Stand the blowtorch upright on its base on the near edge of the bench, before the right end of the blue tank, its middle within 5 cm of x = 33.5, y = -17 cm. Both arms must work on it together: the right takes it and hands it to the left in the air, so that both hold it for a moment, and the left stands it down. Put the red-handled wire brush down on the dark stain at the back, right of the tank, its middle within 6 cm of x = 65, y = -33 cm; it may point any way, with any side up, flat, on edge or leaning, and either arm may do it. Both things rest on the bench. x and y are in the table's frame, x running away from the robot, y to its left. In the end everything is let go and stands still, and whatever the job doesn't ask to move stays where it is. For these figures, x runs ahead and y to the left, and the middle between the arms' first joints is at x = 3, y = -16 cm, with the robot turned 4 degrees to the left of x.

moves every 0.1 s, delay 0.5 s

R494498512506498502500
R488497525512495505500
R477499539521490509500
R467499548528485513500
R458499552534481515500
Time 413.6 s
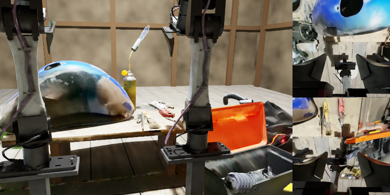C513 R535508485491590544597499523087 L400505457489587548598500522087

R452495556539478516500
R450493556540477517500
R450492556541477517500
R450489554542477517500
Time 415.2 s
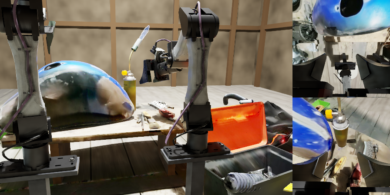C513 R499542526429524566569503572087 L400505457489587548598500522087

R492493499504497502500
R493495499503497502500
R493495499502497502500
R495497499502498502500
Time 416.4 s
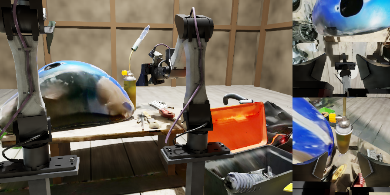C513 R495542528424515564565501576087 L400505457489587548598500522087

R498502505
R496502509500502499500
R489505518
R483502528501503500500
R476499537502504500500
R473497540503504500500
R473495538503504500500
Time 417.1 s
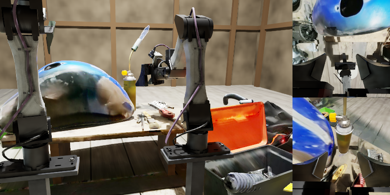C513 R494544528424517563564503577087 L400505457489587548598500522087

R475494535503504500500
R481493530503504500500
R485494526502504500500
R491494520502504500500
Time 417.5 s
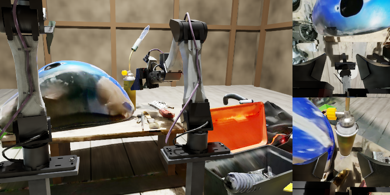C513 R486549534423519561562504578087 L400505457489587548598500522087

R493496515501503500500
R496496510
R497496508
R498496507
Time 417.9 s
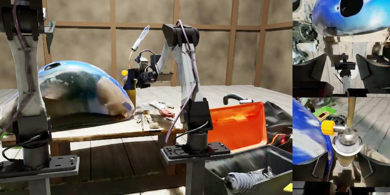C513 R477549542422516561562502578087 L400505457489587548598500522087

R498496507
R498496507
R500497506
R502499504
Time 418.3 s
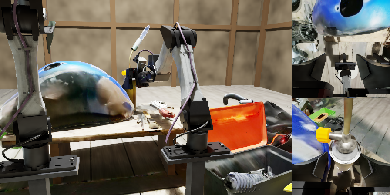C513 R476549544423516562563502578087 L400505457489587548598500522087

R504501503
R503501502
R503501501
R502500501
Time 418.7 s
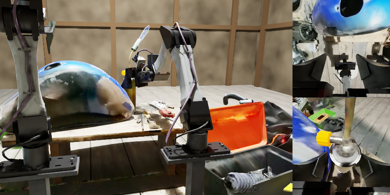C513 R474548545423515562562501578087 L400505457489587548598500522087

R502499501
hold
R501499500500500500460
R500499500500500500460
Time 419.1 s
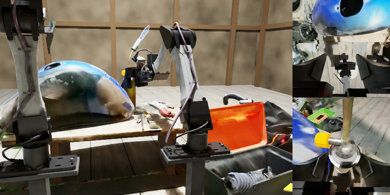C513 R475548545424516563564502577087 L400505457489587548598500522087

R500499500500500500460
R499499499500499500460
R499499499500499500460
R499499499500499500460
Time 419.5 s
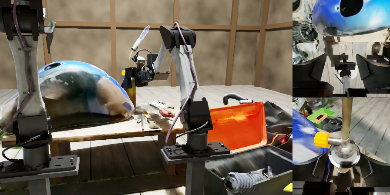C513 R475548545424516563564502577069 L400505457489587548598500522087

R498494500502499501490 L503499506504502500500
R498489501503499503490 L506499513509505500500
R497474505505499506490 L516502517515510498500
R497460508508499509490 L526501519521514497500
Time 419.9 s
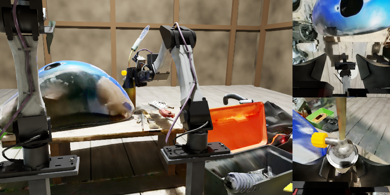C513 R475548546425516564565502576065 L400505457489587548598500522087

R500439512508499508490 L537500517526519497500
R503419515510499507490 L543499518529522497500
R512404509512497506490 L545501518529523497500
R521393500514495505490 L545503519529523496500
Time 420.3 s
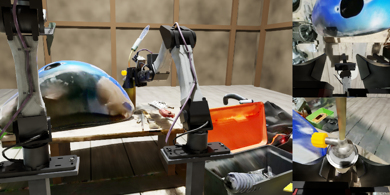C513 R475548546425517564565502576065 L400508458491586550598498521087

R531407472513490503490 L545503519528523496500
R536418448514486502490 L545502518529522496500
R536432430515482501490 L545499517530522496500
R533451421514479500490 L545498516531522496500
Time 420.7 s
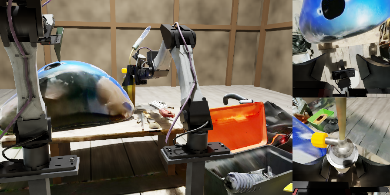C513 R477542550425519563565509575065 L414515459506574567600490501087

R522466418513477499490 L545495516531522495500
R514475415512475498490 L546494516531522495500
R495479412513474498490 L546492515532522494500
R482481411513474499490 L546490513533521494500
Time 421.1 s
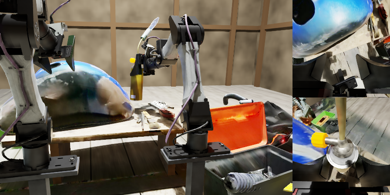C513 R491530538421519558560512579065 L427524461524559577597487480087

R466484415514475501490 L546488511533521494500
R454488419513475502490 L546486509533521494500
R449491428512477502490 L543487507531520493500
R453490436512480503490 L541491505528519493500
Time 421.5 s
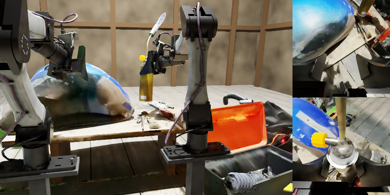C513 R498530518414521546549513586065 L438530462540544581591489461087

R463486450513485504490 L534495504522516494500
R471483462514489504490 L529501502516514495500
R480479477515493505490 L520501499510510496500
R485477486515496506490 L515502497505507497500
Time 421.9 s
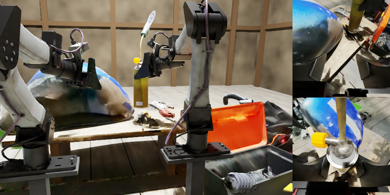C513 R485533493406522527530513594065 L451536463557524579582496442087

R492475494515498506490 L511496497505505498500
R495474497514498506490 L508494498504504498500
R497473499514498507490 L506494498503503498500
R497473499514498507490 L505494498502503498500
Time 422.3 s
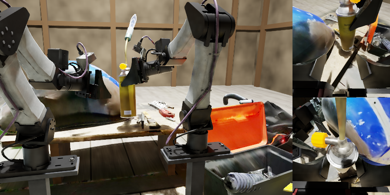C513 R474536478404523513516514598065 L460544464567515572573498432087

R497472498514498507490 L505495498502503498500
R497473498514498507490 L505495498502503498500
R497475499512498506490 L504496498502502499500
R497481500510498505490 L503498498
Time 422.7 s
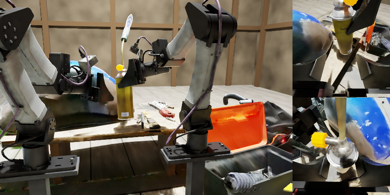C513 R473537477404524513517513598065 L461544463569513572572499431087

R497489501507498503490 L502499498
R497494500504498502490
R498496499502498501490
R499498499
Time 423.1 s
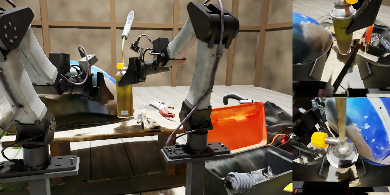C513 R473533477403520515516507598065 L461543463570511571571499430087

hold
hold
hold
hold
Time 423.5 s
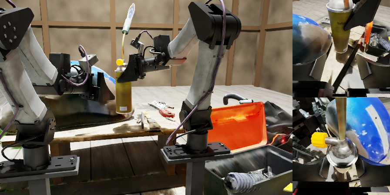C513 R473530477402517514515503599065 L462543463570511570571499429087

L501495505502499499500
L502492509504499499500
L508491516505499498500
L513492523505499498500
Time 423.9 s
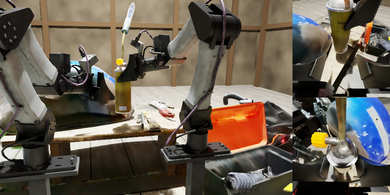C513 R473530477402516513514503599065 L462543463570511570571499429087

L518493530505499497500
L521489536506498497500
L521486539507498497500
L520488537506498497500
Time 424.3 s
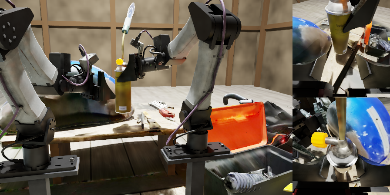C513 R473530477402516513514503599065 L465543463572509568569500427087

L515490533505498498500
L513493528504498498500
L509494523503498499500
L506496519502498499500
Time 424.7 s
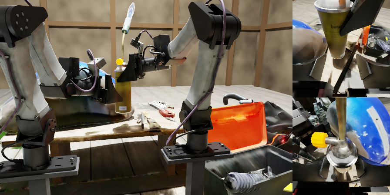C513 R473530477402516513514503599065 L473545470575509565566498425087

L502496515502497499500
L500495514502497499500
L499495513501497499500
L499496512501497500500
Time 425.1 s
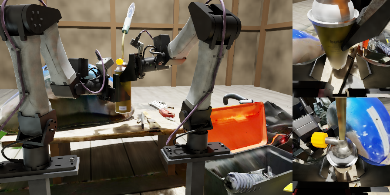C513 R473530477402516513514503599065 L477545474577507564564498423087

L499496512501497500500
L499496512501497500500
L499498510501497500500
L499501506
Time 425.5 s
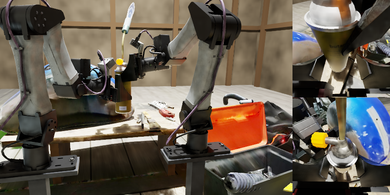C513 R473530477402517513514503599065 L478545475577507564564498423087

L499501503
hold
L500498501
hold
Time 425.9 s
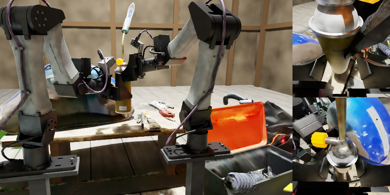C513 R473530477402517513514503599065 L478544477576506565565499424087

hold
hold
L501500500500500500460
L500500500500500500460
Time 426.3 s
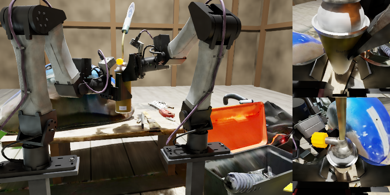C513 R473530477402517513514503599065 L478545478575506566566499425087

L500500500500500500460
L501500499500500500460
L500500499500500500460
L500500499500500500460
hold
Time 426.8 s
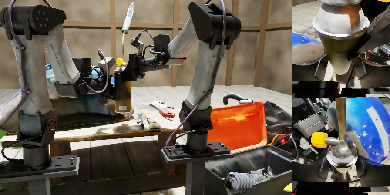C513 R473530477402517513514503599065 L477544478575506566567499425063

hold
hold
hold
R500501500500500500522
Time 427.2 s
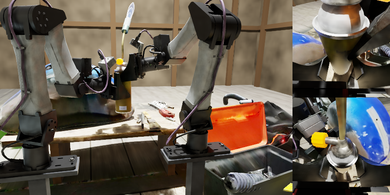C513 R473530477402517513514503599065 L478544478575506566567499425063

R500501500500500500522
R500501500500500500520
R501508497 L500495501
R502512496496500498500 L500490502504500499490
R502512496496500498500 L500489502505500499490
R502512496496500499500 L500489502505500499490
R508515488494497498500 L500489502504500499490
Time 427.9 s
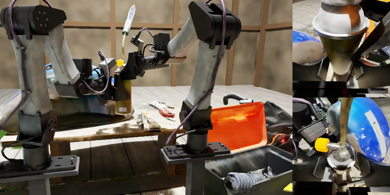C513 R472527478402514514514499599086 L478547478575510566566497425063

R515516481493494497500 L500490502504500499490
R533511480493495497500 L500490501504500499490
R549505482494498497500 L500491501504500499490
R559509506494511492500 L500492501503500499490
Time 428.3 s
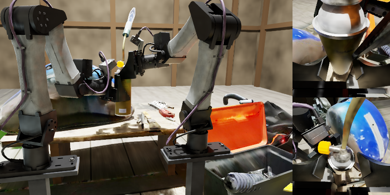C513 R472527478402515514514499599086 L477547478574510566567497426063

R561515528492521486500 L500494501
R551518552491531482500 L500495501503500499490
R544523568491538479500 L499495502504499499490
R539533569487540479500 L499500502504498499490
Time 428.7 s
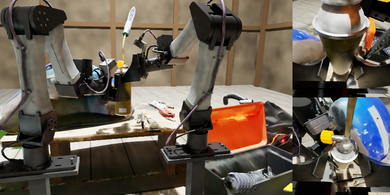C513 R483530476403518515515502599086 L478546478574508567567498426063

R538536568484541479500 L498507502504498499490
R538536564483541481500 L498519501502497500490
R538536561482541483500 L499531501500496501490
R539540555480541484500 L499540500497496502490
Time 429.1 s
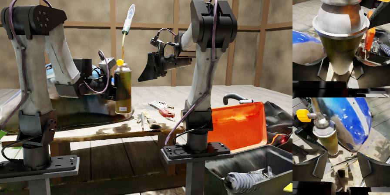C513 R499534492414533540543501590086 L478544479574505567567500426063

R539543552479541485500 L499541499496497502490
R536541546479538487500 L499536499496498502490
R533539541480535488500 L499531498497499502490
R527532534484529490500 L500525498497499501490
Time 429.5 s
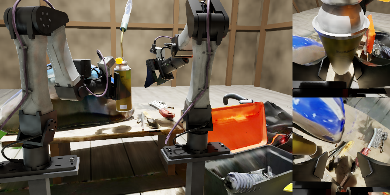C513 R507543509437552558568502573086 L477545479573501568568502427063

R521527528487523492500 L500523497497500501490
R513519519491516494500 L500520496497500501490
R508513514493511496500 L500516496498500501490
R504509506495507497500 L499510497
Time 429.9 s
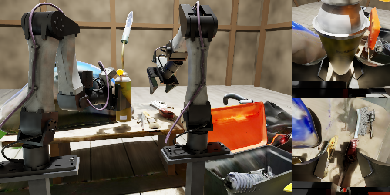C513 R516556525464569563588503547086 L477556479572505569569500428063

R503507502496506498500 L500506498
R503507499496505498500 L500505498
R502507499496505499500 L500506498
R502507499496504499500 L500506498
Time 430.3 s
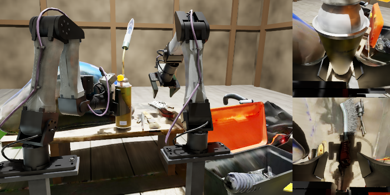C513 R521561534478576561594501533086 L477561478572508569569498428063

R502507499496504498500 L500504498
R502506500497503498500
R501504499498502499500
R501502499
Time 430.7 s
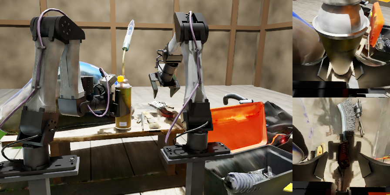C513 R521561534479576562595501531086 L477562478572508569569498428063

hold
hold
hold
R500499501500500500477 L500499500501500500525
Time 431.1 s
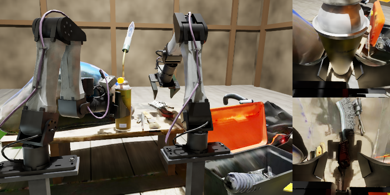C513 R521563534482578560596500529086 L477563478572509569569498428063

R500500501500500500477 L500499500501500500525
R500500501500500500485 L500499500501500500523
L499506499
L499510498495500502500
